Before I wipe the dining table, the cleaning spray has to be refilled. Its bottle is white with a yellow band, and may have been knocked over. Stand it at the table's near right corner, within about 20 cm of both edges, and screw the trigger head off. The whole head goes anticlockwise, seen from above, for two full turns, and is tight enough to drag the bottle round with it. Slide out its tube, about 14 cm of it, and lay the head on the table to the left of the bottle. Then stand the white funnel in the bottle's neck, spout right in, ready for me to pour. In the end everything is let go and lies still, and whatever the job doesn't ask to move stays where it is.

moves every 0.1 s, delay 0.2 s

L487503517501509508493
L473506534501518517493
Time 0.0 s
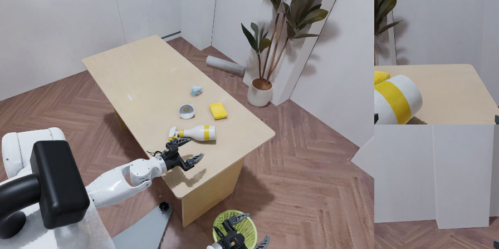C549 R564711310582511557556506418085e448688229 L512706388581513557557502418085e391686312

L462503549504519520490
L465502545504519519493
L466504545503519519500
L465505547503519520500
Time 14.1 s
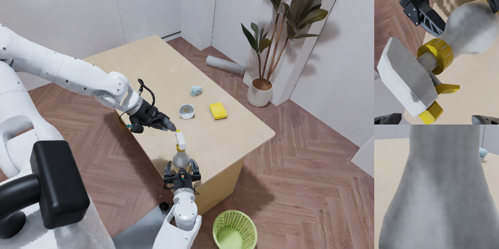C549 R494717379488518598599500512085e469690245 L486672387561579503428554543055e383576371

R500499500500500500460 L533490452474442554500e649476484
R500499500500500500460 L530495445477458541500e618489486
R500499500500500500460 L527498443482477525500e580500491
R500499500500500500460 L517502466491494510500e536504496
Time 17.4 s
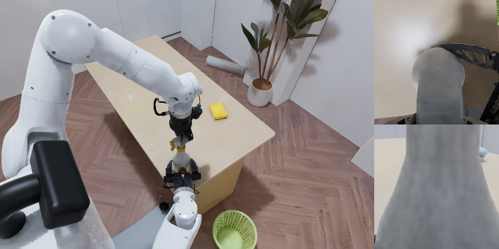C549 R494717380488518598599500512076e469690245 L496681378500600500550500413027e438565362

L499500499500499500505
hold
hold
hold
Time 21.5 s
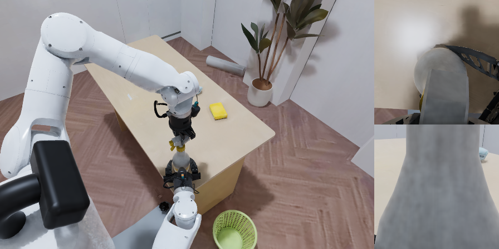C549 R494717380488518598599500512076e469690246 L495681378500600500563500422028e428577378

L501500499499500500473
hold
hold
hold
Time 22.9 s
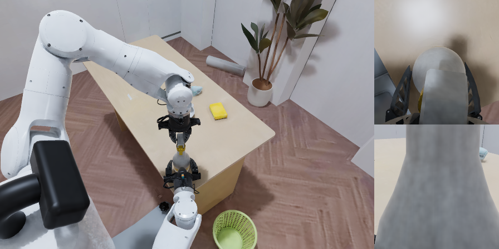C549 R494717380488518598599500512076e469690245 L495681378500600499596500526027e429574375

L500500502500452500490
L499499502500452500490
L499499501500451500490
L499500500500452500490e509485486
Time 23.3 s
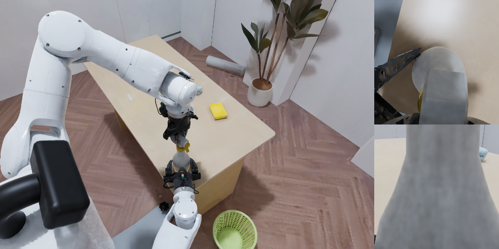C549 R494717380488518598599501512076e469690246 L495681378501600500552500585027e427575376

L499500500500449501490e525465462
L498499503501441501490e534457448
L497499504501432501490e537461442
L497499506501426502490e538467441
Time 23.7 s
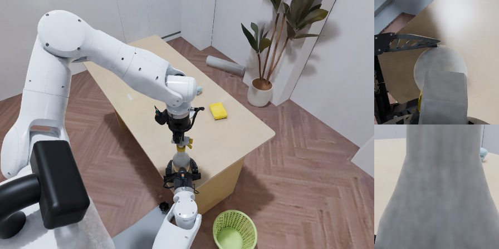C549 R495717380488518598599501512076e469690246 L496681377501600499500501600027e429573374

L496499506501421502490e536474443
L495499506501417502490e533481448
L495499505501415502490e528487456
L495499505501414502490e521492466
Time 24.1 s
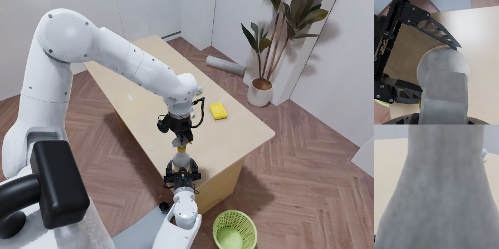C549 R495717380488518598599501512076e469690246 L497681377502600499442502582027e438564361

L494499503500415502490e515495477
L494499502500417502490e509498487
L494499501499422502490e504500495
L495500499498430502490
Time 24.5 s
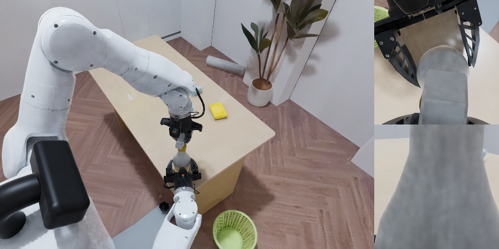C549 R495717380489518598599500512076e470690246 L497681378502600500401502511027e443562352

L497500499499442501490
L498500500500450501490
L498500501500452501490e494502511
L499500501500452500490e492503513
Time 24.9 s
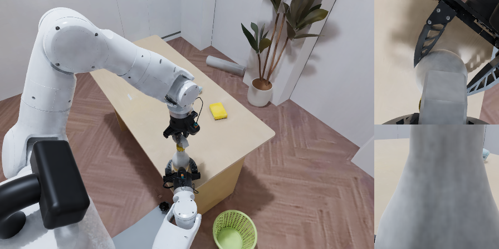C549 R494716380488518598599500513076e469690246 L496680378501600500435501424027e444562352

L499501500500451500490
L498501500500451501490
L498500500500452501490
L497500501500462501490
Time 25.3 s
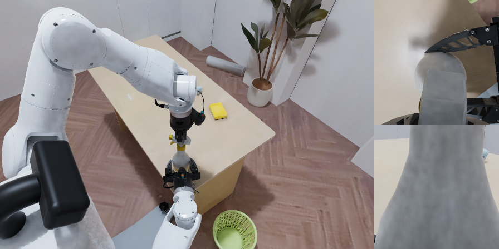C549 R494716380488518598599500512076e469690246 L496680378501600500503500400027e443562353

L497500502500472501490
L497500502501487501525
L497500502501497501525
L497500502501499501520
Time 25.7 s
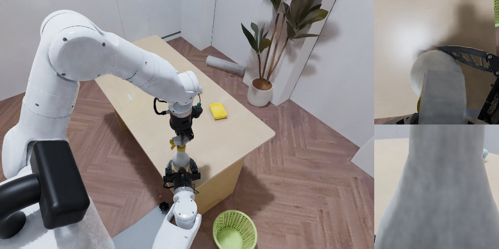C549 R494717380488518598599501512076e469690246 L496680377501600499550499413028e448561346

L498500503
L498500502e498500503
L498500502
hold
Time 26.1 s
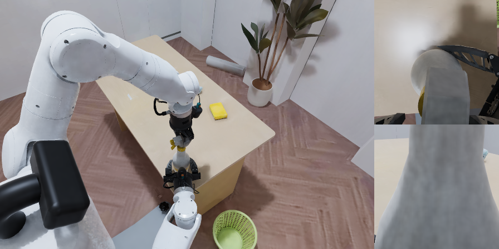C549 R494717380488518598599501512076e469690246 L496680378500600500551500414050e449561345

hold
hold
hold
hold
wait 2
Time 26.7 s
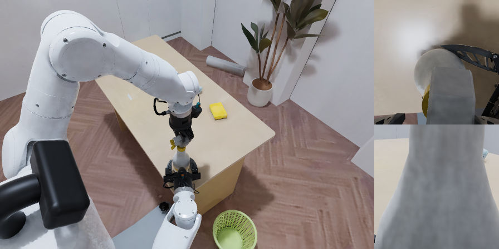C549 R494717380488518598599501512076e469690246 L495680378500600500552500414050e448561346

L500483500500512500500
L500466500500524500500
L504470500499541498500
L505483499499554498500
L503493497498563499500
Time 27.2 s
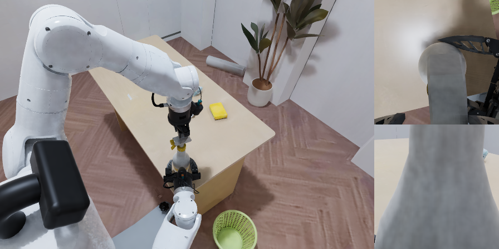C549 R494717380488518598599501512076e469690246 L494673378499600501529501404050e441559349

L503496498499572499500
L500498499500578500500
L496499499501583502500
L492500499501582504500
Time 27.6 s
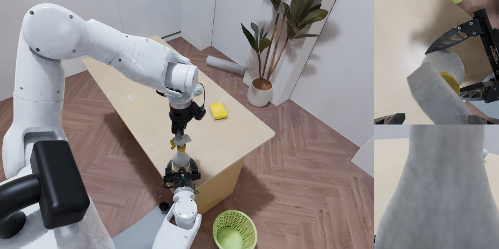C549 R494717380488518598599501512076e469690246 L497670378503600501462502407050e433561360

L491499500501576504500e491507514
L495500500501568502500e488510519
L499501497499561501500
L500501497499558501500
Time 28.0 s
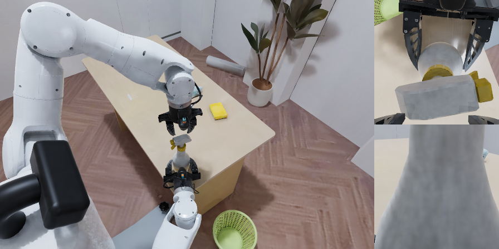C549 R494717380488518598599501512076e469690246 L495670379501600501400501491050e430563363

L500501499500558500500
L500501499500557500500
L499501496499557501500e481533536
L500501497498558501500e500500500
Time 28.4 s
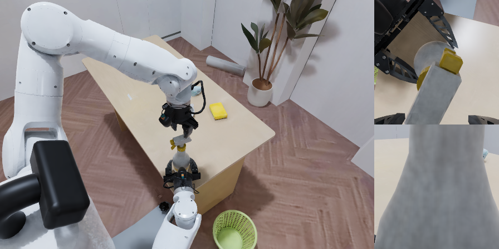C549 R494717380488518598599501512076e469690246 L495669379500600502431499572050e426566369

L501502495497557500500
L493499501501569503500e505490490
L486499502502582506500e504490489
L481500501503595508500
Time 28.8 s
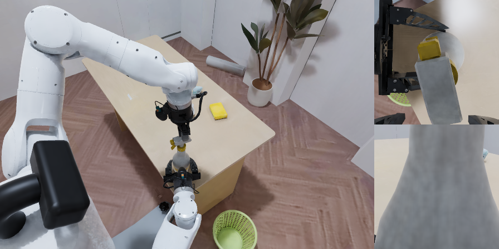C549 R494717380488518598599501512076e469690246 L499670378506600500485501599050e424571374

L473501501506606511500e507489488
L466502502508616513500e507489487
L458504505512623515500e506491490
L455504508514624515500e504496495
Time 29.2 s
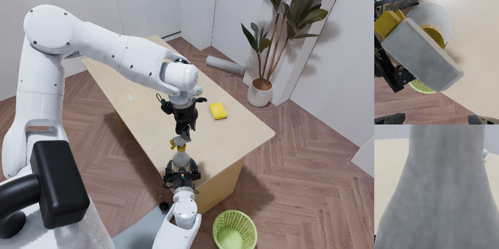C549 R494717380488518598599501512076e469690246 L506669376516599498541495591050e424570373

L458504511515620514500
L465503512513612511500
L474502512511605508500
L481516509507582506500e499518517
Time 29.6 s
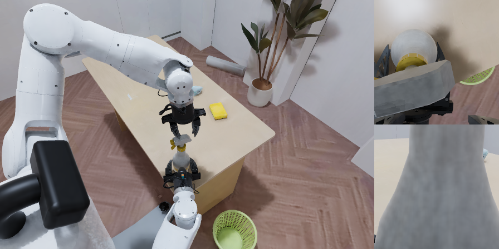C549 R494717380488518598599501512076e469690246 L501669375509600496599491506050e426569372

L487529505504559505500e502525522
L492531499500527504500
L497524496498505502500
L500511499500500500460
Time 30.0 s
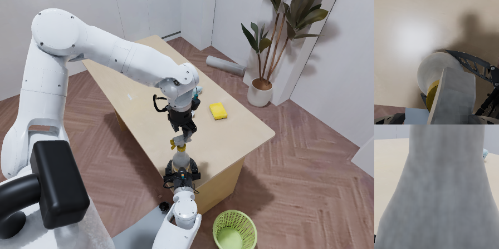C549 R494717380488518598599501512076e469690246 L496676379501600501564500423050e426574376

L501504500500499500460
L501501500500500500463
L500501501500500500471
L500501501500500500472
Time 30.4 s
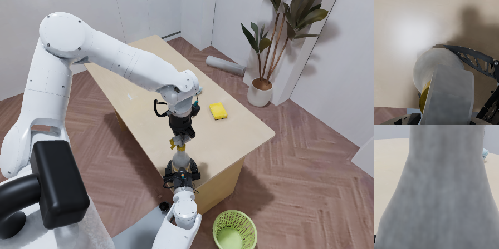C549 R494717380488518598599500512076e469690246 L495680378500600500563500422029e427576378

L500501501500500500472
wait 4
L500500501500478500490
L500500501500457500490
L499500502501452500490
L499500502501452500490
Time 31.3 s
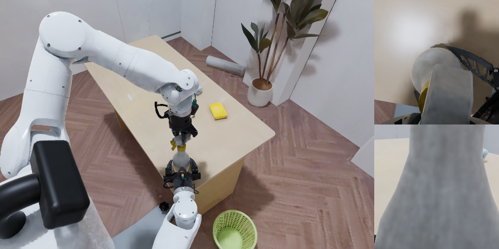C549 R494717380488518598599501512076e469690246 L496680378500600499579499438029e428575377

L499500502501452501490
L498500502500452501490
L498500502500451500490
L498500502500451500490
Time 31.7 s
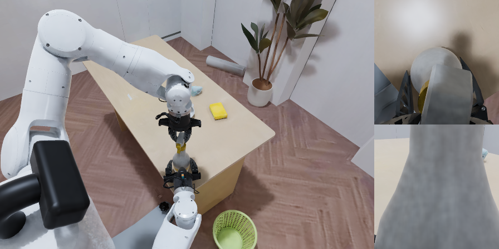C549 R494717380488518598599500512076e469690246 L496680378501600500600499507029e429573375

L498500501500452501490
L499500501500452501490e498503503
L499500500500452500490
L498500500500452500490
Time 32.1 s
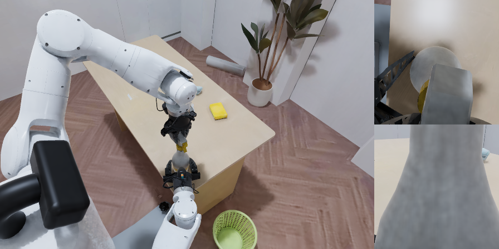C549 R494717380488518598599500513076e469690246 L496680378501600500568499573029e427574376

L498501500499452500490e506490490
L498501499499449501490e522468465
L496500501500442502490e532460449
L495500504501434502490e535462443
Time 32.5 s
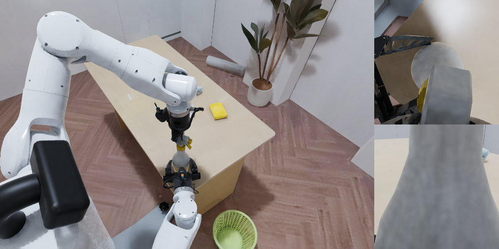C549 R494717380488518598599501512076e469690246 L496680378502600500513500599029e427574376

L494500505501428502490e537468440
L493499506501424502490e536474441
L493499506501420502490e533481446
L493499505501418503490e529488454
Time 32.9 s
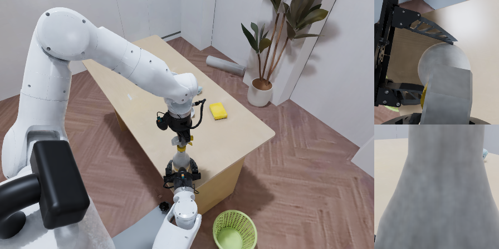C549 R494717380488518598599501512076e469690246 L497680377502600499457502590028e436565363

L493499504500417503490e523492464
L493500503500417503490e516496475
L493500501499419503490e510498485
L493500499499423502490e505499493
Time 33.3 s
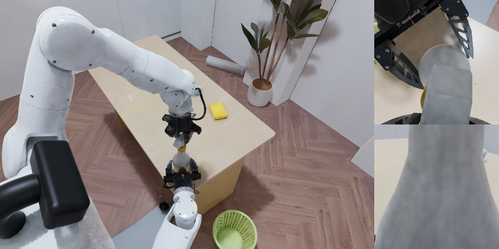C549 R495717380488518598599501512076e469690246 L497680378503600500407502536028e443561352

L494500498498430502490
L495500498498441502490
L497497499499461501490
L498493500500474500490e493498504
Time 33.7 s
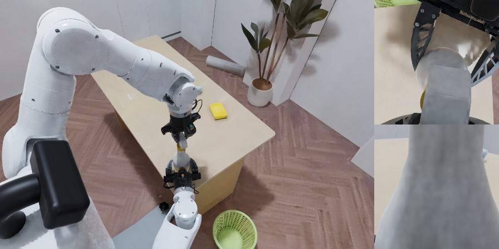C549 R494717380488518598599500512076e469690246 L496679378501600500419501441028e445561349

L499494500501487500490e493498505
L501497500
hold
hold
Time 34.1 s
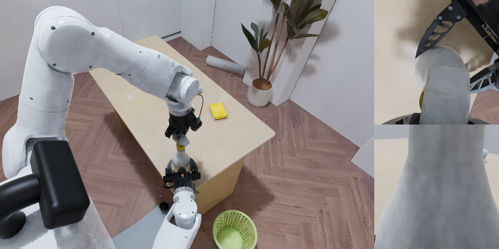C549 R494717380488518598599500512076e469690246 L495678378500600500443500418028e443560350

hold
L500481500
L500462500
L503451502
L502452503
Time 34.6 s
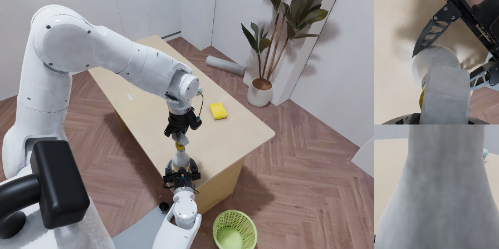C549 R494717380488518598599500512076e469690246 L495673377499600499442499418028e441559349

L502452503501499499490e479490494
L502452503e480492496
L504452500
L503453501501499499490
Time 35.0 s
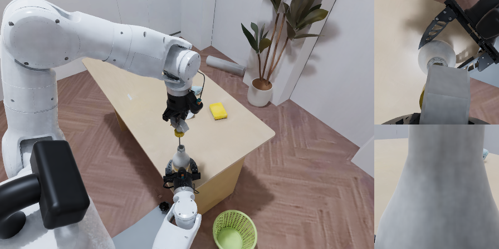C549 R494717380488518598599500512076e469690246 L494654378499600500443499418028e434554344

L502472502
L502490503
L499500501
hold
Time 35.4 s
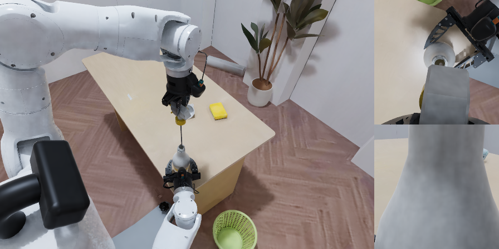C549 R494717380488518598599500512076e469690246 L495640378500600500444500417027e429552341

hold
L489502512500487493490
L479504523500475486490
L471503527499471484490
L472503525499471484490
L472504525499471484490e447503507
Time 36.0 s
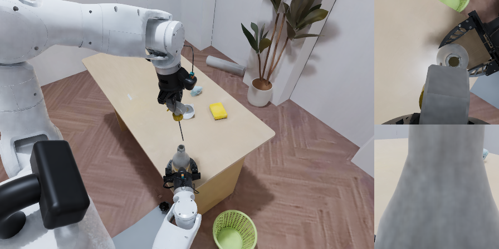C549 R494717380488518598599500512076e469690246 L490641384513599503465507407027e420551343

L472504525499471484490e449506505
R500500500500500499514 L473504523499472484490
R500500500500500499509 L473504524499472484490
R499500500501499500508 L473504525499471484490
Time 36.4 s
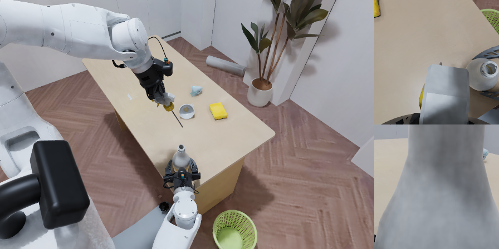C549 R494717380488518598599500512076e469690246 L480642396533593513510510401027e400551344

L472505526500471484490
R501500489 L475519526502476483490e468513504
R503497478 L478533525504481482490e469519518
R504495472 L485545519504488482490
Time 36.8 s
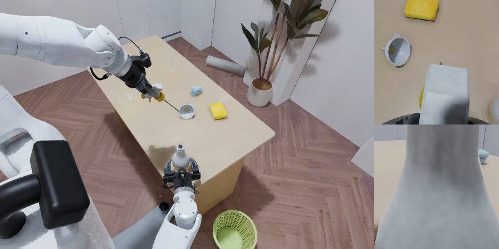C549 R494716379488517598599500513084e469690245 L469645408546583531551504414027e388554342

R503493472 L487550517506492485490
R503486466503500500500 L488554515505493486490
R504480460505500500500 L488555515505494486490
R505475456506500501500 L487555517505494486490e493548551
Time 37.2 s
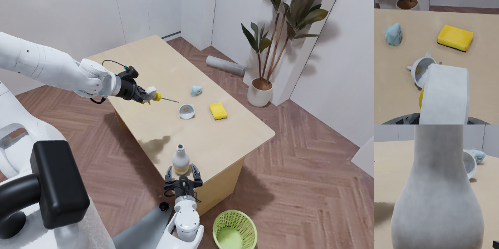C549 R496713369487516598599500513084e468690235 L463661418559565548565498424027e380564354

R506471456507500501500 L485555519505493487490e492558548
R506470456507500500500 L486554519505493486490
R505470457507500500500 L486553519506493486490
R505470457507500500500 L486554519506493486490
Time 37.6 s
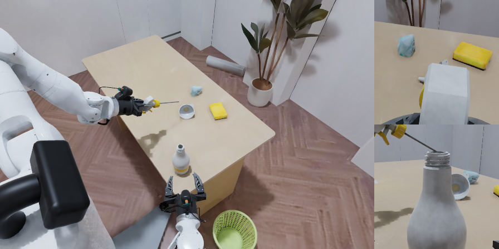C549 R498701352487507599599500513084e465688220 L459681426567546559569491429027e377584373

R505470457507500501500 L487555518505493486490
R503483474504500500500 L490556514500493484490
R501497491 L493556508496494482490
L496543505496495487490
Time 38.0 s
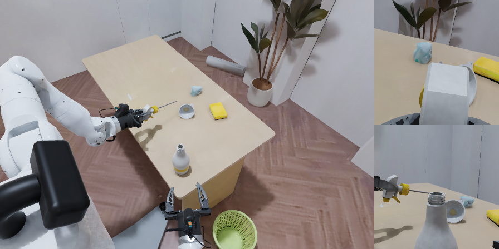C549 R500689336487497599599500513084e462684208 L455702433569525568573480434027e375614382

L497530503497497493490
L499517503499499496490
L499515502
L500507502
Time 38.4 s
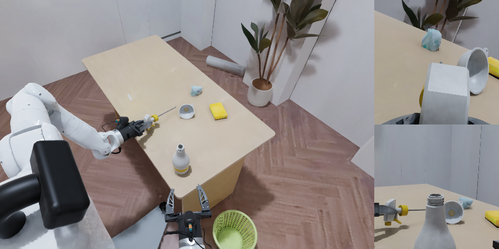C549 R501689335488496599599500512084e462683206 L454718434569518570571465439027e375635381

hold
hold
hold
hold
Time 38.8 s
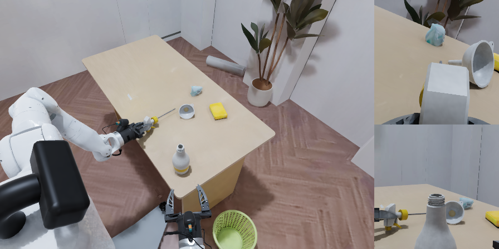C549 R500689334487496599599500513084e462683206 L453721435569518571571465439027e375639380

hold
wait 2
L498500502500500500540
L496500504500500500540
L492501507500499500540
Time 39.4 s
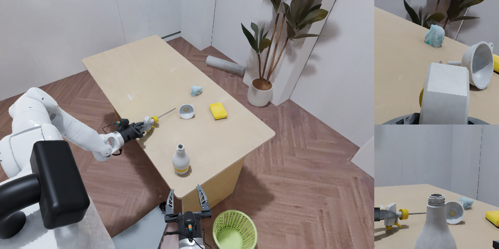C549 R500689334487496599599500513084e462683206 L454721435569517570571464439030e375639380

L489501509500499500531
L488499509500500501517
L488497510500500501507
L498476507501499503500e496474505
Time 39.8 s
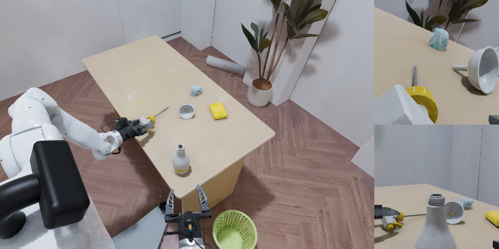C549 R500689334487496599599500513084e462683206 L451721438569517571571464440080e375637380

L507456502501498506500e499452510
L532466499501495515478
L550489498501492524478
L563497499503489527481
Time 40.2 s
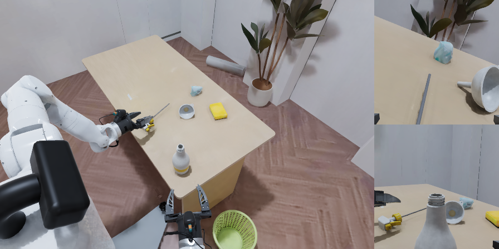C549 R500689334487496599599500513084e462683206 L451711441565521573576470442079e375629382

L570492502505488529491e520565494
L572491502505488528495e539581490
L568492504505486529500e564582489
L546492503503491517500e550551493
